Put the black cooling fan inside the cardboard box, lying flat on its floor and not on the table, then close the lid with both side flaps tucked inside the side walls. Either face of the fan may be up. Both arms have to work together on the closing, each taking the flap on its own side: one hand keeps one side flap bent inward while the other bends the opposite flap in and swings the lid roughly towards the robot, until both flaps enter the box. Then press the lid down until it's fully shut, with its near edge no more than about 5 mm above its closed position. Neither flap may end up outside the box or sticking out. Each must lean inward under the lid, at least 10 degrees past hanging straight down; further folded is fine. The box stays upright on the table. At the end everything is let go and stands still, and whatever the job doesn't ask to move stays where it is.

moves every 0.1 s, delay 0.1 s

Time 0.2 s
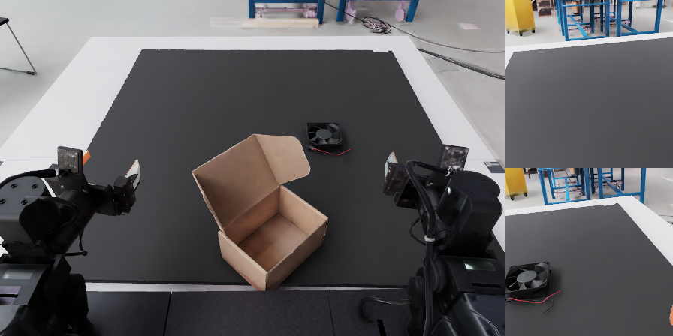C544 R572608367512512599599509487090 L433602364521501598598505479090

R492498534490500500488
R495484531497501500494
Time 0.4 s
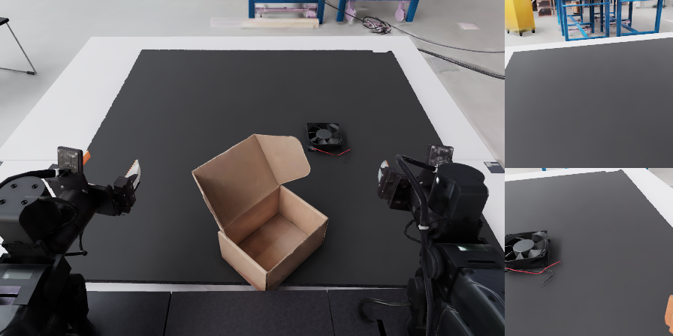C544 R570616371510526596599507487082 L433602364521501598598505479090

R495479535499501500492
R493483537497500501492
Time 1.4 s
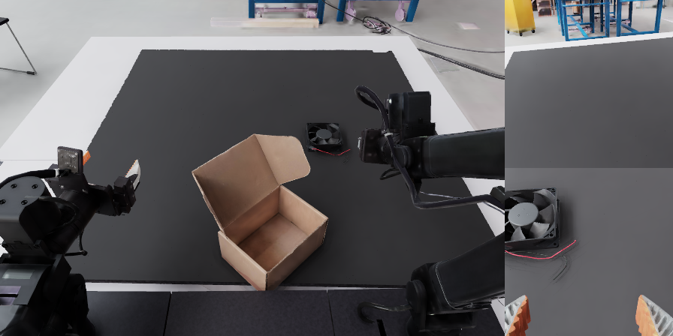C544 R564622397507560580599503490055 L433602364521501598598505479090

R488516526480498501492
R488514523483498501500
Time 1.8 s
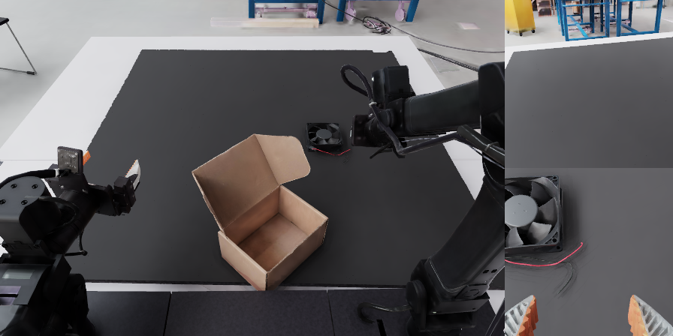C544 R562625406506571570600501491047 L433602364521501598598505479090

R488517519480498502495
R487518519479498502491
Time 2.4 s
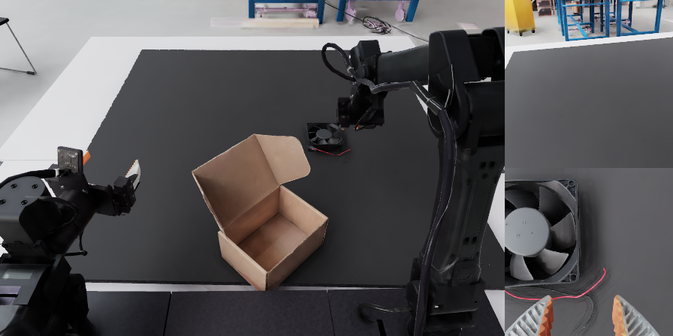C544 R557632423504588548600499493029 L433602364521501598598505479090

R489515513481498501500
R490514504484498501500
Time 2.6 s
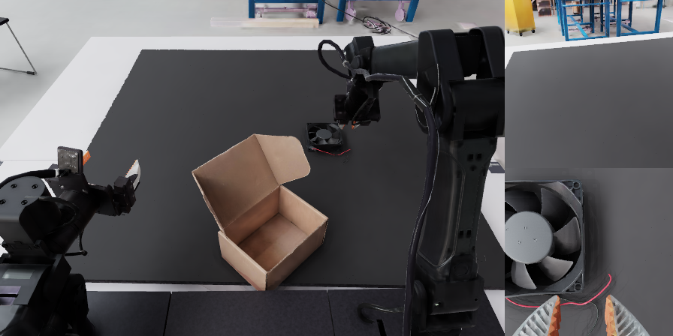C544 R556633427503591542600499494023 L433602364521501598598505479090

R491512499487499501495
R492509498489499501495
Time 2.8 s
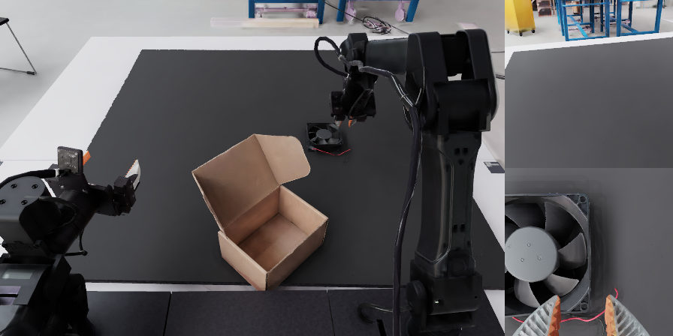C544 R555635430503593537600499494022 L433602364521501598598505479090

R492506503492499501500
R493506503494499501500
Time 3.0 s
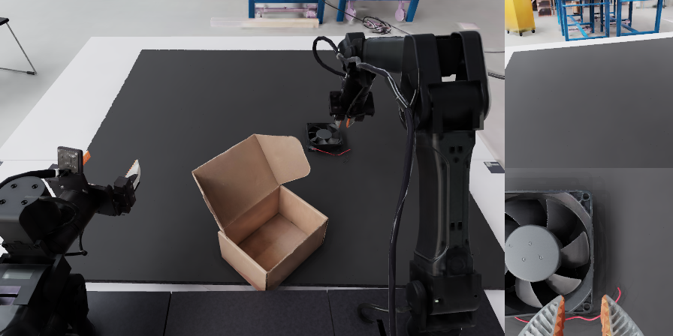C544 R554635431503594534600499495019 L433602364521501598598505479090

R493507501494499501500
R493507501494499501500
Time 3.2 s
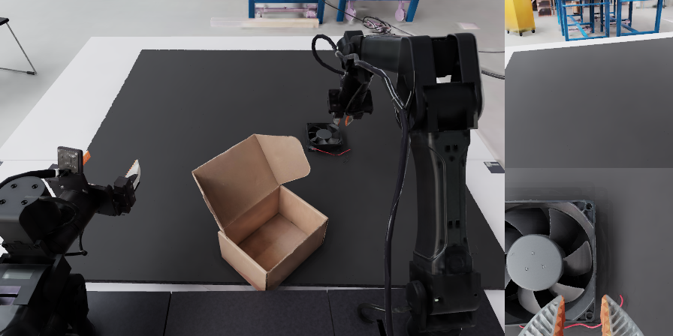C544 R554636432502595533600499495019 L433602364521501598598505479090

R493506503495499500500
R493506503495499500500
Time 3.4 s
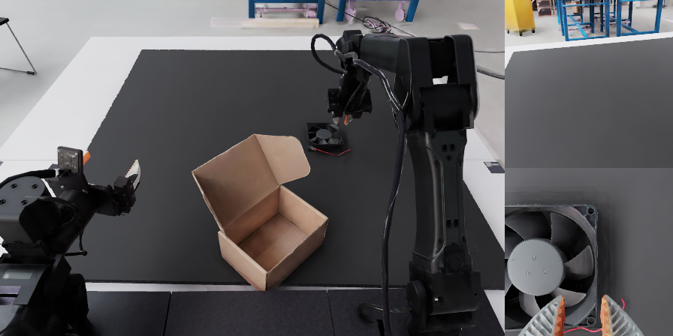C544 R554636434502595532600499495019 L433602364521501598598505479090

R494506501495499500500
R494506498496499500500
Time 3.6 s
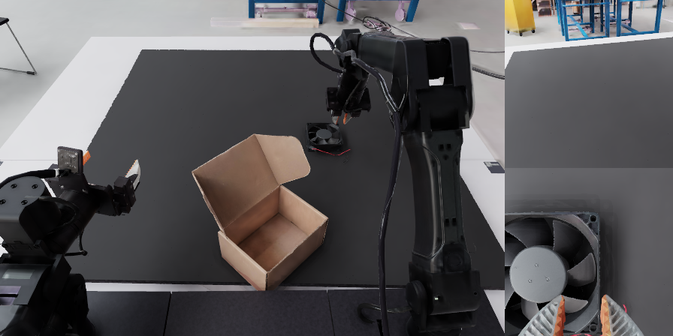C544 R553636435502595531600499495019 L433602364521501598598505479090

R495506495496499500500
R495505495496499500500
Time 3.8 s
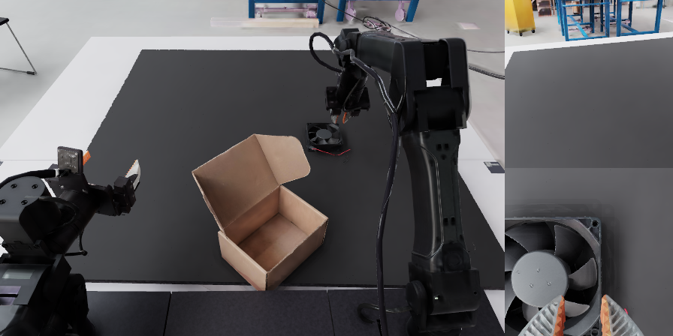C544 R553636436502595531600499495019 L433602364521501598598505479090

R495505495496499500500
R495505496497499500500
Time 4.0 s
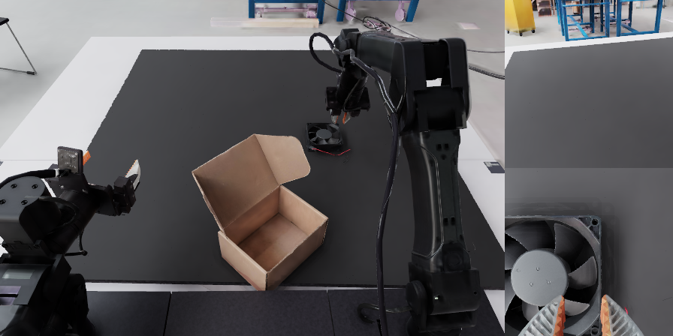C544 R553636435502595531600499495019 L433602364521501598598505479090

R496504497
R498503497
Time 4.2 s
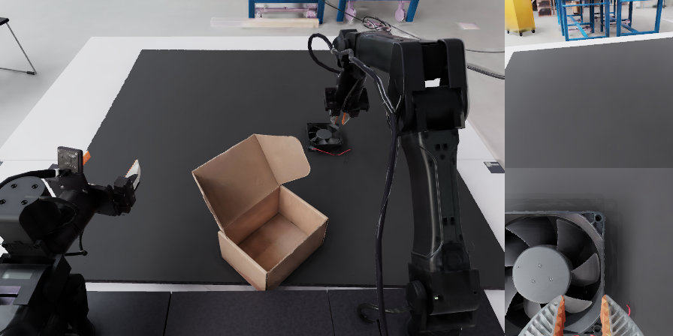C544 R553637435502596529600499496019 L433602364521501598598505479090

R499502499
hold
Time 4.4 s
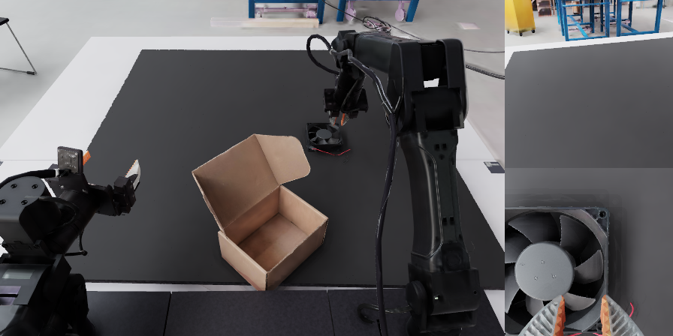C544 R552637434502596528600499496019 L433602364521501598598505479090

hold
hold
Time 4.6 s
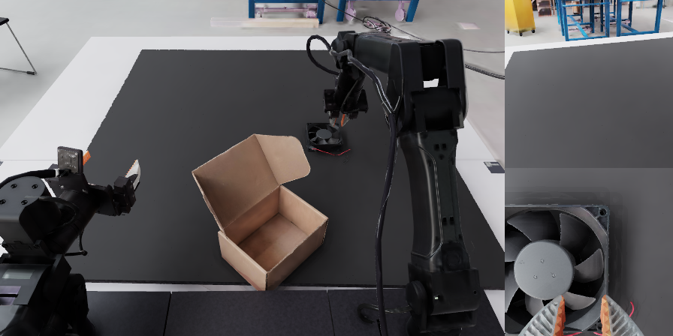C544 R552637434502596528600499496019 L433602364521501598598505479090

R500498501
R500498501
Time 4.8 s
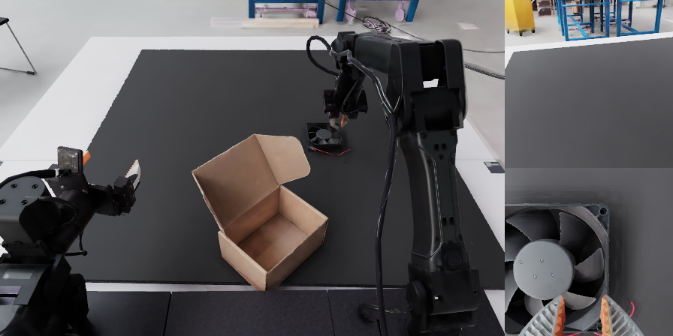C544 R552638434502596527600499496019 L433602364521501598598505479090

R506504504501499501500
R512509506502497501500
R514516506502498500500
R514522504
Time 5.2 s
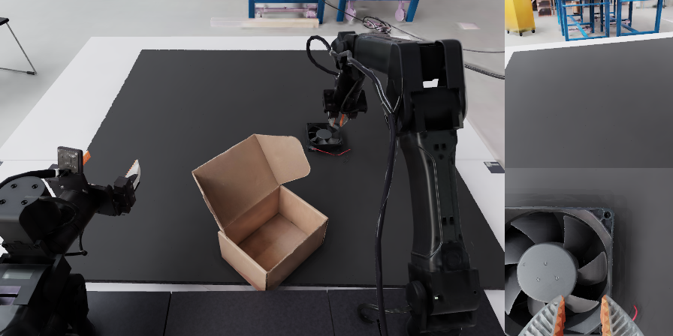C544 R552638435500596529600500498019 L433602364521501598598505479090

R512527500
R507527499
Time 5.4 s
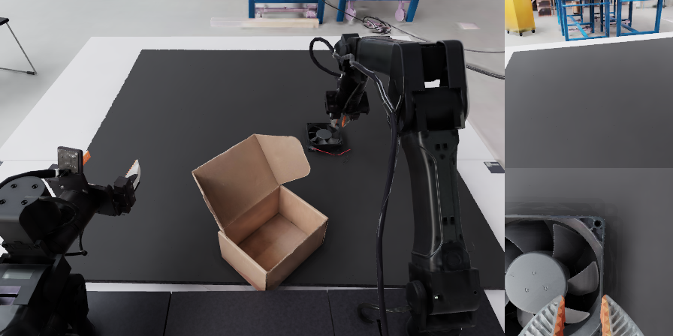C544 R554640436501596530600500498019 L433602364521501598598505479090

R505523499
R504519499
